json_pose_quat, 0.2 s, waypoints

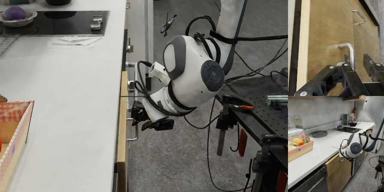R 518 -115 90, 31 -61 -73, -80 24 -55, 29. Camera 774 715 713, -26 -81 -52, -95 31 0
{"arm": {"position": [0.518, -0.115, 0.090], "rotation": [0.030, 0.495, -0.788, 0.365], "gripper": 0.029}}

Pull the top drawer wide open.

{"arm": {"position": [0.522, -0.116, 0.087], "rotation": [0.028, 0.495, -0.787, 0.366], "gripper": 0.026}}
